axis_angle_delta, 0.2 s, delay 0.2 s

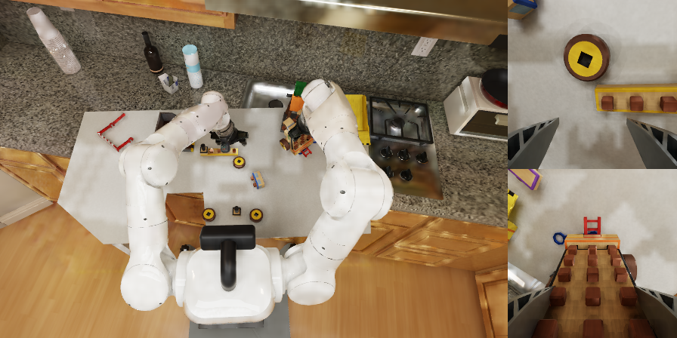R 518 -255 227, 34 -3 -94, -54 82 -22, 78. L 552 -5 84, 17 -22 -96, 12 97 -20, 66. Camera -117 -39 1085, 48 -3 -88, -3 -100 2

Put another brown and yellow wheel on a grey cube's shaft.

right position: 0.0 0.0 0.0; gripper: 3.6
left position: -1.1 -1.2 -0.4; rotation: 0.75 0.39 0.54 6.0; gripper: 6.7
